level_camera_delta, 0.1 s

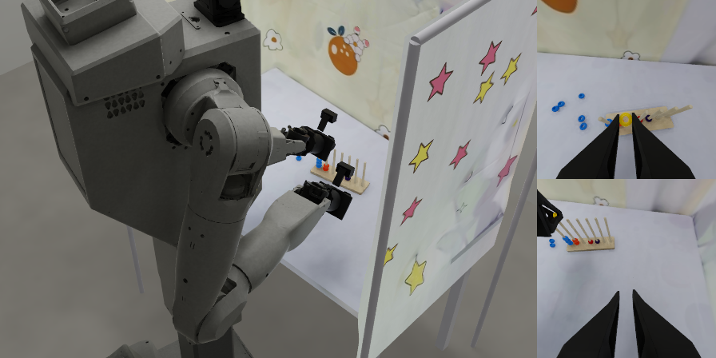R 203 1415 1396, 45 67 59, 79 1 -61, 19. L 184 1432 1652, 53 59 61, 75 1 -66, 18. Base. Camera 1563, 0 69 72, 100 0 0

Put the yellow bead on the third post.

R500500500500500500501 L506503500500500500498
